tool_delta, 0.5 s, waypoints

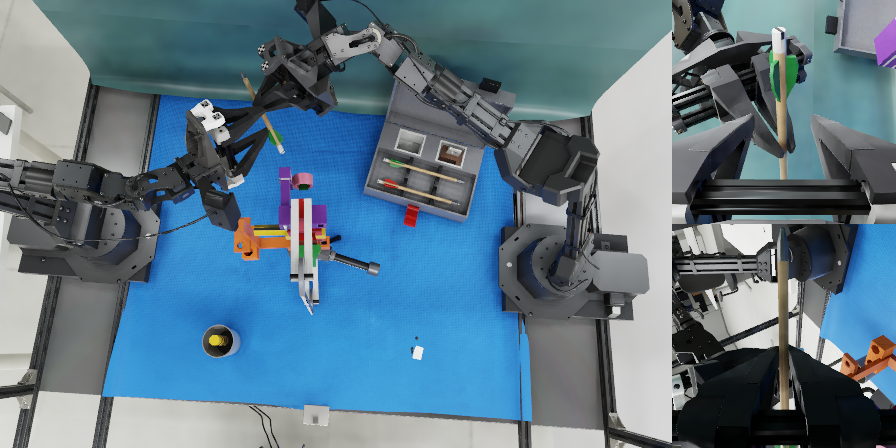R -110 680 372, -83 50 -24, 52 85 -3, 5. L -107 672 334, 79 15 60, 3 96 -28, 42. Camera 1047, 1 97 25, 100 -1 0

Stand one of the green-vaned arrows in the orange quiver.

R500500500500500500495 L501502502500500499501
